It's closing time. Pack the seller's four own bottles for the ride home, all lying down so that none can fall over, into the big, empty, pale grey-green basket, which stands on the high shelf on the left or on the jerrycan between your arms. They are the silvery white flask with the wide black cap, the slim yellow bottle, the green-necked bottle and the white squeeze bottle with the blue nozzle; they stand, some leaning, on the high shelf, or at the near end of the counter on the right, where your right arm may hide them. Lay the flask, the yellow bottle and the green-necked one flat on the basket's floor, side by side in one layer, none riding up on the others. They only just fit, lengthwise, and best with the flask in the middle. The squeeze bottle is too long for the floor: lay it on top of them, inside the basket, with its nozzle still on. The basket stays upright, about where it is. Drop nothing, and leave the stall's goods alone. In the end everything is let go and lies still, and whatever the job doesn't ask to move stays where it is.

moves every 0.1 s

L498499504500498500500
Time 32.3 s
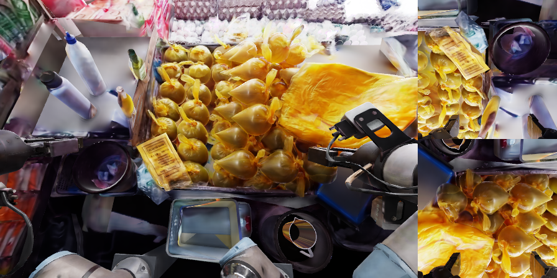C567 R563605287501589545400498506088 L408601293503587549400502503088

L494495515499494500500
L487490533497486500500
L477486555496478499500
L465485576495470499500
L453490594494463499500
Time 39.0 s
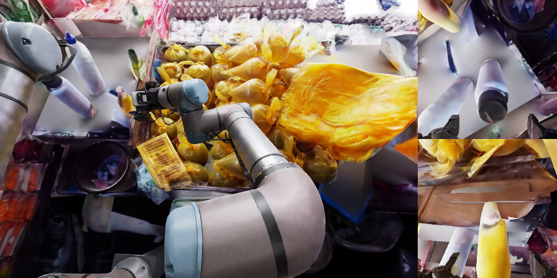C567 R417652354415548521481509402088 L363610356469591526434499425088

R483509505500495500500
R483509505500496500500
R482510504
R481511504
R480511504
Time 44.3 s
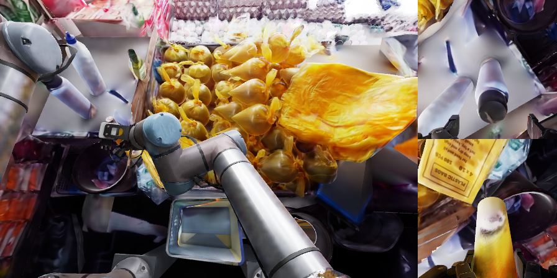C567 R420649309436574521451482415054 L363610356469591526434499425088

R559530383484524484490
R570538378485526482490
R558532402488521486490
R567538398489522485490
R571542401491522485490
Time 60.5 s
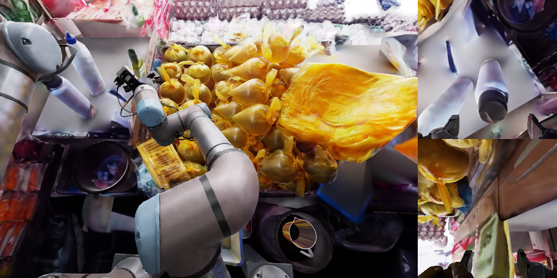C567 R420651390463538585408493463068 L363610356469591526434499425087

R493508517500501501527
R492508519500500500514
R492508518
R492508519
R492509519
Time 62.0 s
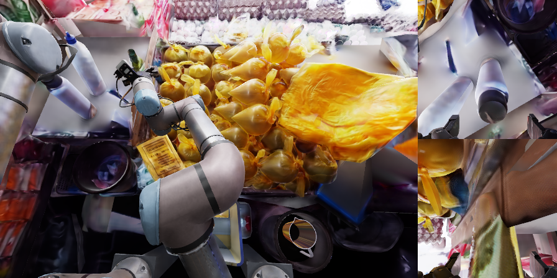C567 R414657403463538585407492463081 L363610356469591526434499425087

hold
R500500500500500500460
R500500500500500500460
R500494500500500500460
R500488500500500500460
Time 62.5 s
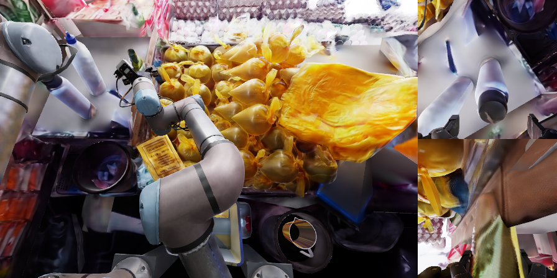C567 R414657403463538585407492463063 L363610356469591526434499425087

R500482500
R500476499
R500475500
R500473500
R500473500
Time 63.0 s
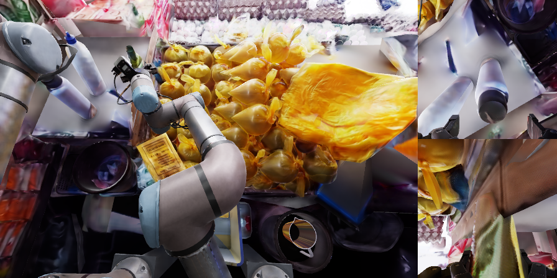C567 R414653403463538585407493463063 L363610356469591526434499425087

R500471500
R500469500
R500473500
R500479499
R500485499
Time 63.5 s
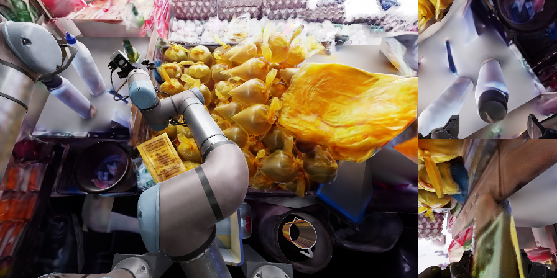C567 R414647403463538585407493463063 L363610356469591526434499425087

R500489499
R500491500
R500492500
R500493500
R500494500
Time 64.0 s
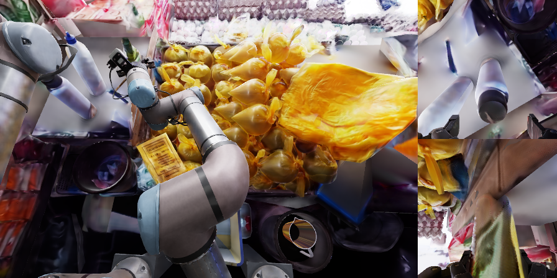C567 R414645403463538585407492463063 L363610356469591526434499425087

R500496500
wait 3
R500502500
R500502500
R500502500
R500502500
R500502500
R500502500
hold
R500501496
R499498487497499498490
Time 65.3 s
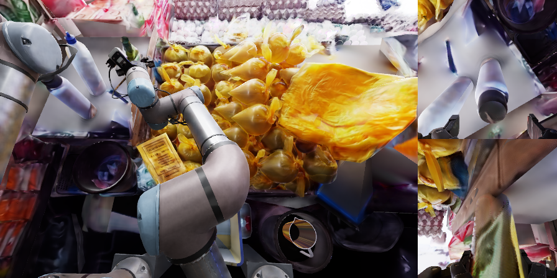C567 R414644403463538585407492463063 L363610356469591526434499425087

R498495471494498494490
R497489450491496490490
R498485426487493486490
R502486401484491482490
R508488376481489479490
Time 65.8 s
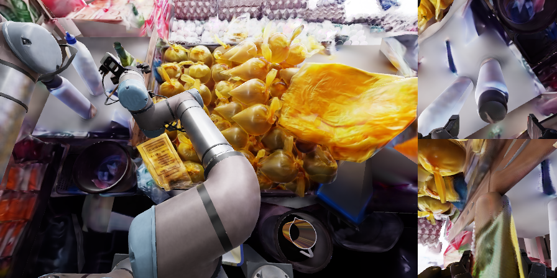C567 R414642387464550579409499459063 L363610356469591526434499425087

R509492397485491483490
R517497380483489482490
R526504361482487480490
R524505386485490484490
R534512364483487481490
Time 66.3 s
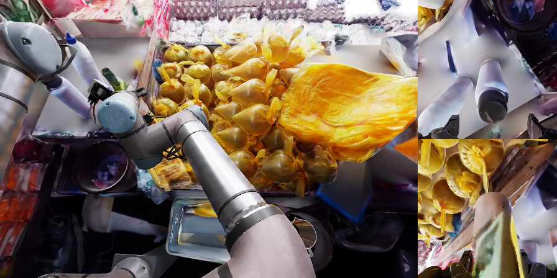C567 R420641350468570564415508448063 L363610356469591526434499425087

R527511398488491486490
R538519374485488483490
R531516404489491487490
R543525378486488484490
R535520406489491488490
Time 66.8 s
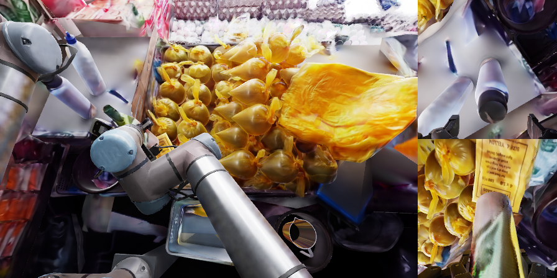C567 R430646317474582550423514437063 L363610356469591526434499425087

R547530381486488485490
R558538365484487483490
R549533388487489486490
R556539380486488485490
R559542382486488485490
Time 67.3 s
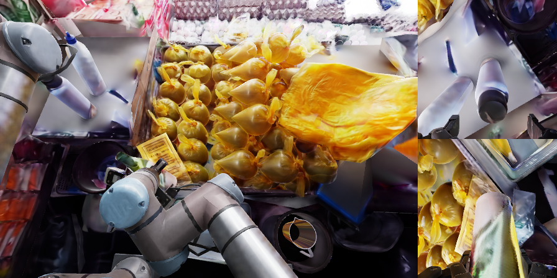C567 R446656282483592535434516427063 L363610356469591526434499425087

R547534408489490489490
R547535411489490489490
R542532423491491491490
R535527438493493492490
R525519457495495495490
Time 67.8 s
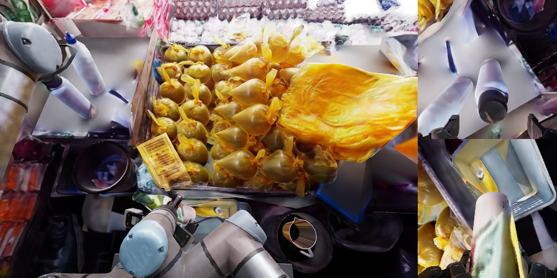C567 R460666257490596524443515419063 L363610356469591526434499425087

R515512474497497497490
R508507486
R504504492
R502502496
R501501497
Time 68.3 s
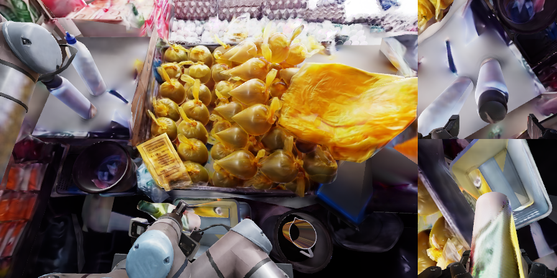C567 R463668252492597522445514418063 L363610356469591526434499425087

hold
hold
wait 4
R500505502499500499490
R502521504497497496490
R504544506494494492490
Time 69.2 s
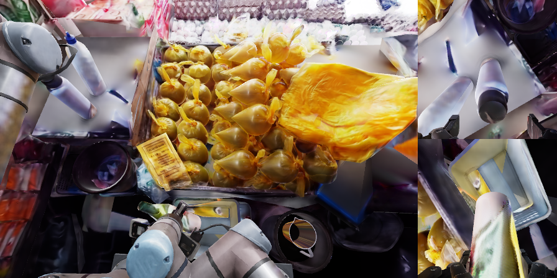C567 R463670252493597521446514417063 L363610356469591526434499425087

R509571507490489487490
R516597504485485483490
R525618498481481480490
R534633489477478478490
R530605488481483483490
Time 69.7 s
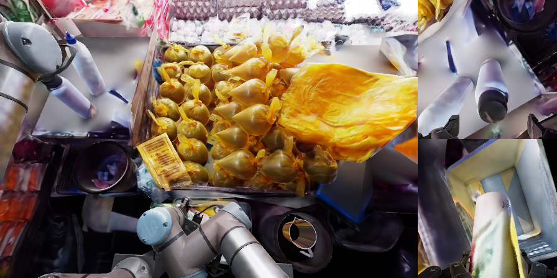C567 R468698253508599506462509408063 L363610356469591526434499425087

R536607478479482483490
R542605469478482484490
R548606460476481485490
R550600455476481486490
R547585455478483488490
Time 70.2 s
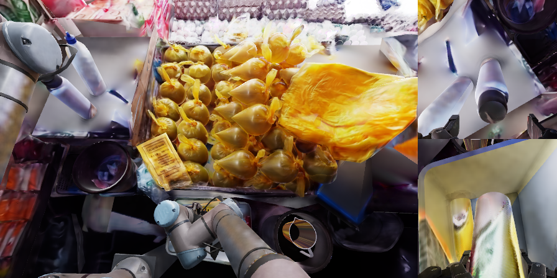C567 R480730244526596487481492402063 L363610356469591526434499425087

R537563463483487491490
R526541474489491494490
R516523484494495497490
R509512492497497498490
R504506496
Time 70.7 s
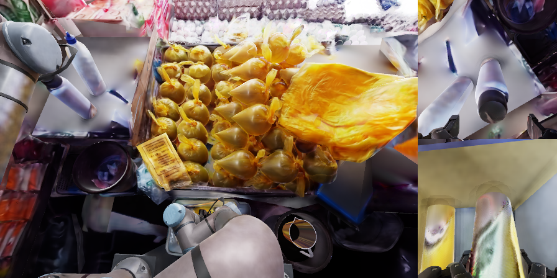C567 R488742237533592479489482402063 L363610356469591526434499425087

R502503498
R501502499
hold
hold
hold
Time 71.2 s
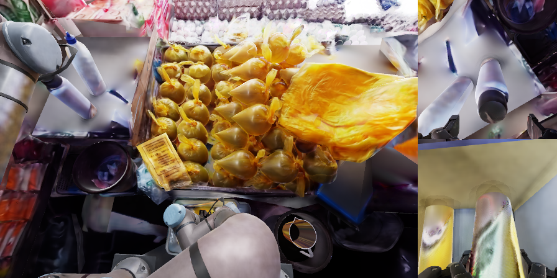C567 R489743236534592479489481402063 L363610356469591526434499425087

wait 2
R501505501
R502511500
R504517500
R505520499
R506522499
R505518498
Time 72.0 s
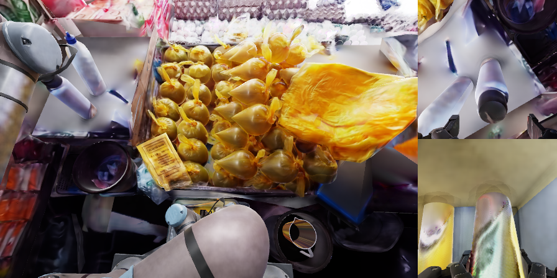C567 R489748237534592479490482402063 L363610356469591526434499425087

R504518497
R502519496
R501515496
R500517496
R499518496
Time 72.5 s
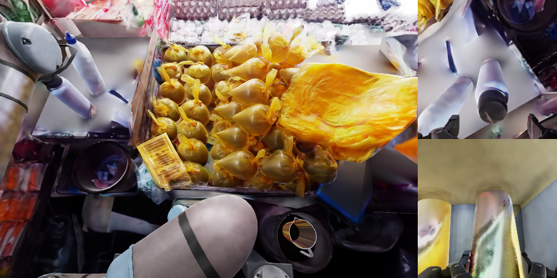C567 R490753236534592479490482402063 L363610356469591526434499425087

R499515496
R497515496
R496515497
R495513497
R495512498
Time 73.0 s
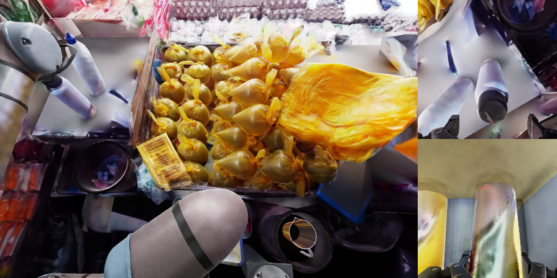C567 R489758235534592479490482402063 L363610356469591526434499425087

R497508492494501501490
R498504486488501502490
R499502481482501503490
R499500478479501503490
R500500481482500503490
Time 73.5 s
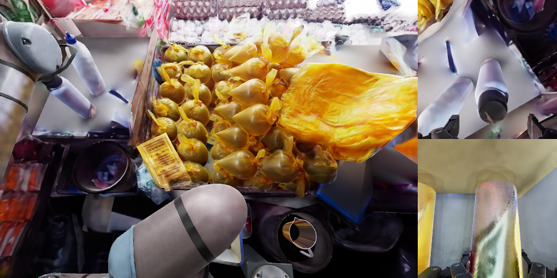C567 R488759231532589468489469405063 L363610356469591526434499425087

R500500485486500502490
R500500490491500501490
R500500494494500501490
R500500496497500500514
R500500498498500500509
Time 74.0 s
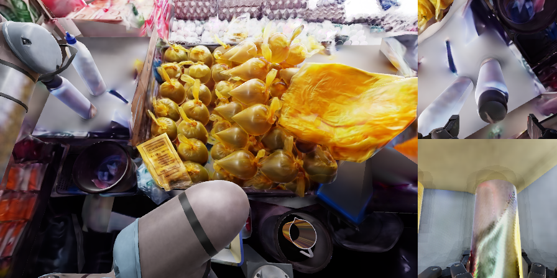C567 R488759228531586459490460409063 L363610356469591526434499425087

R500496498498503505509
R499491497497505510509
R498487496496508515506
R497484496496509518500
R497483496495509518500
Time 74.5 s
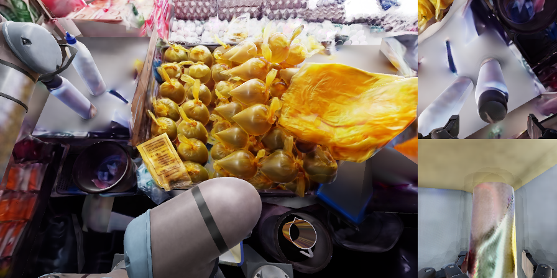C567 R488757227520587454489455411072 L363610356469591526434499425087

R497483495496509518500
R497486497497507514500
R498489498498505509500
R499492499499503505488
R499494500500501503488
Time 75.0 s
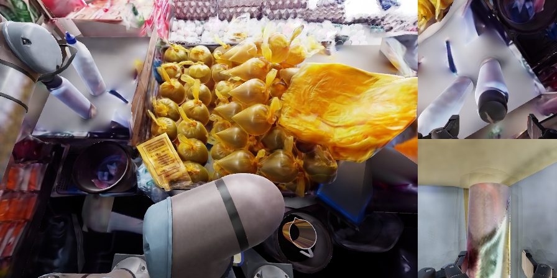C567 R487753226505586450490451414072 L363610356469591526434499425087

R500495500500501501488
R500495499
R500493499
R500492499
R500487501
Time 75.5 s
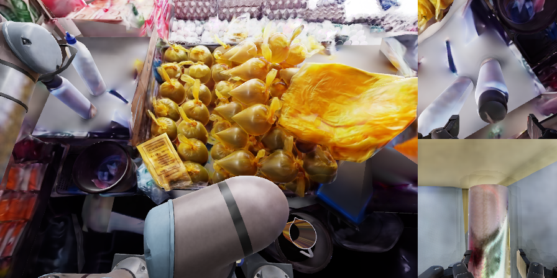C567 R487751226505586450490451414060 L363610356469591526434499425087

R501483504
R501480506
R502478507
R502480507
R501485505
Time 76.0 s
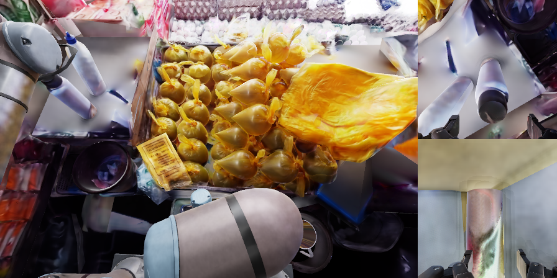C567 R487746228505586450489450414060 L363610356469591526434499425087

R501491504
R500495503
R500497502
R500498502
hold
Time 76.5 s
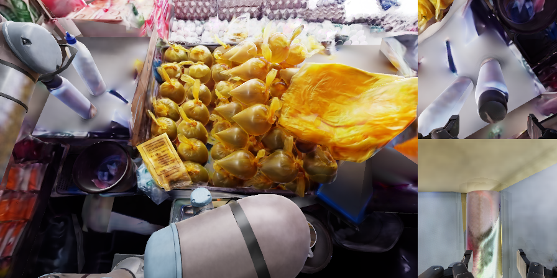C567 R488744228505586450489450414060 L363610356469591526434499425087

hold
hold
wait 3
R498495500500500501500 L499503501
R497490502501499502500 L499506502500499500500
R497490502 L499506502
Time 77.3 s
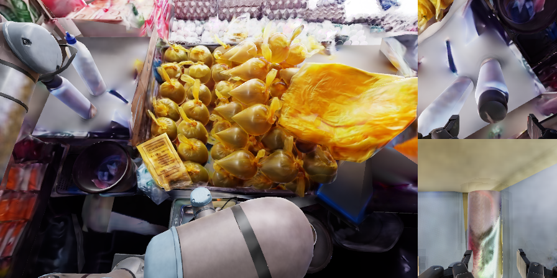C567 R487743229504587451490451413060 L363610356469591526434499424087

R496486502501499503500 L498508502
R494484503502498503500 L497508502500498501500
R493481504502498504500 L497508502
R492479505503498505500 L497508502
R492479505503497506500 L497508502500498500500
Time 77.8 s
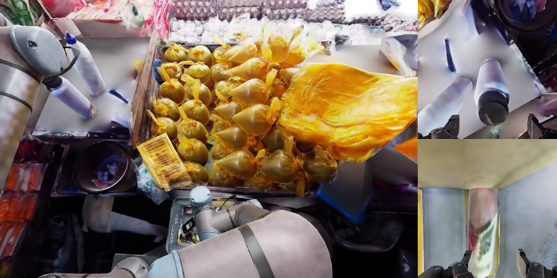C567 R485738230502588453493453412060 L362612356468591525436499424087

R492478505503497506500 L498508502
R492478505503497506500 L498507502
R492478505502497506500 L497507502
R491478505502497507500 L498507502500499500500
R491478505502497507500 L498506502
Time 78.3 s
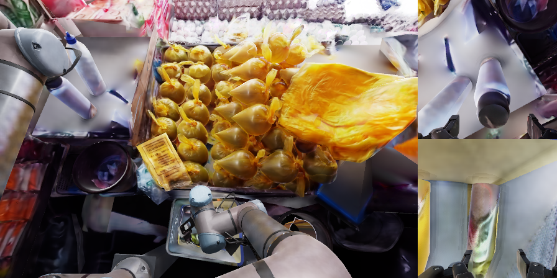C567 R483731232497589455499455411060 L362614357468591525436499423087

R491478505502497507500 L498506501500498500500
R491477505502497507500 L498506501
R492480504502498506500 L498506501
R492480504502498506500 L498506501
R492480505502498506500 L497506501
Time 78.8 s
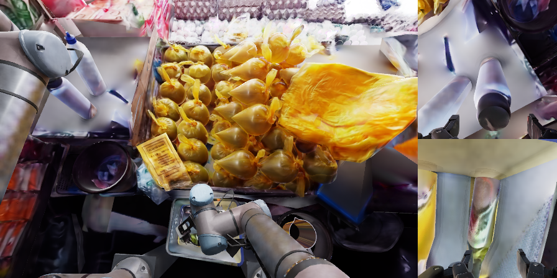C567 R480725234492590457504457410060 L361616357467591525438499422087

R492479505502497507500 L497506501
R491478505502497507500 L497506502
R491478506502497507500 L497506502500499500500
R490477506502497507500 L498506502
R490477506502497507500 L498506501
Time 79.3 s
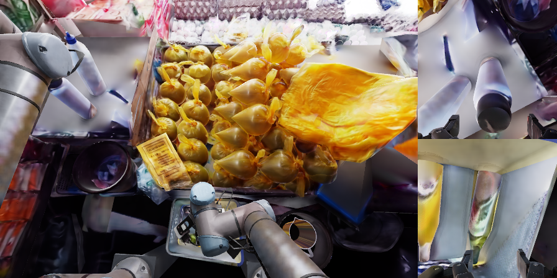C567 R478718235487590459510460409060 L361617358467591525438499422087

R491480505502497507500 L498505501
R491480506502497507500 L498505501
R491480506501498507500 L498505501
R491479507501498507500 L498506501
R490478507501498508500 L497506501
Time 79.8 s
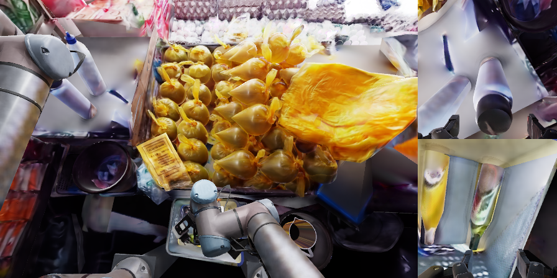C567 R475712237482590460515462409060 L360618358467591524438499421087

R490478507501498508500 L497506501
R490478507501497508500 L497506501
R490478507501497508500 L498506502
R491480506501498507500 L498506501
R491480506501498507500 L498506501
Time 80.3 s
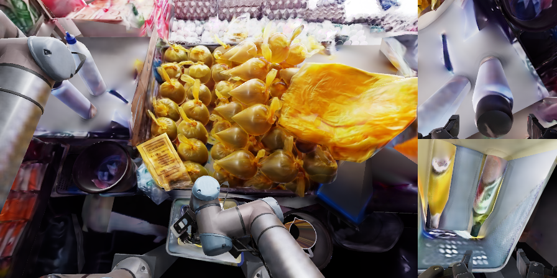C567 R472706239476588460521464409060 L360620358467591524438499421087

R491480507501498507500 L498506501
R490479508501498507500 L498506501
R490478508501498508500 L498506501
R490478508500499508500 L498506502
R490478508500499508500 L498505502
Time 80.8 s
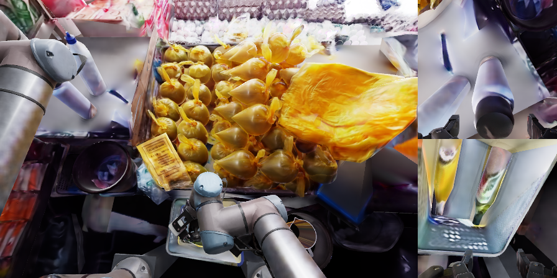C567 R469700241470586460525467409060 L359621359467591524438499421087

R490478508500499508500 L498505502
R491480508500499507500 L498505501
R491480508501499507529 L498505501
R490480508501499507529 L499504500
R490479509501499507529 L499504500
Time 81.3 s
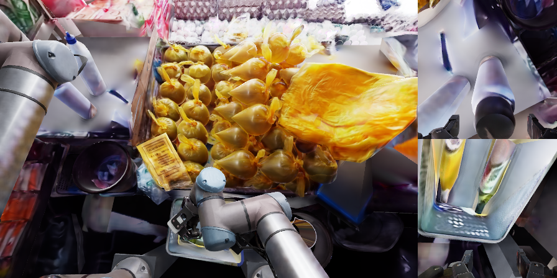C567 R467694243463584460528469409067 L359622359467591524438499421087

R490479509500499507528 L499504500
R490479510500499508514 L499504501
R490478510500499508500 L499504501
R490478510500499508500 L499503501
R491480509500499507500 L499503501
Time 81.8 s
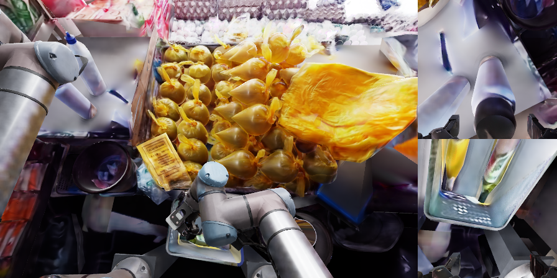C567 R464687246457581460531471409088 L358623359467591524438499421087

R491480509501500507500 L499503500
R492480509501500507500 L499503500
R491480510501500507500 L499502500
R491479510501500507500
R491479511500500507500 L499501500
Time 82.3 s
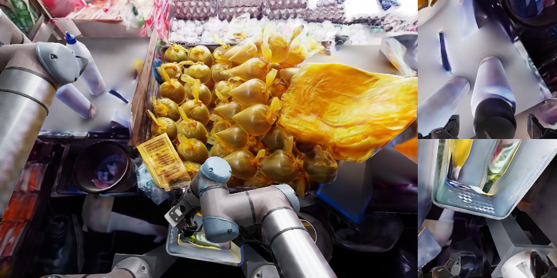C567 R461681249452578460534474409088 L358624359467591524438499421087

R491478511500500507500
R491478511500500508500
R492480510500500507500 L500500500
R492480510501500507500
R492480510501501507500
